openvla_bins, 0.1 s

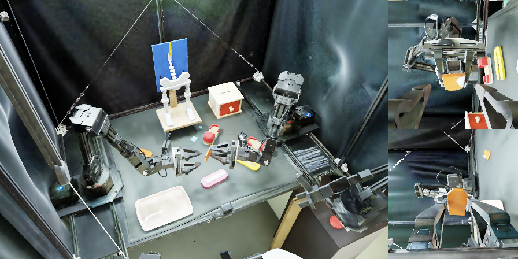R 74 92 1246, -97 -18 18, 1 69 73, 35. L 19 119 1218, 97 -19 18, 0 69 73, 60. Camera 1153, 0 -68 -73

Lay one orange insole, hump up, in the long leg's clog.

128 128 128 128 128 128 90 131 127 129 128 128 128 249
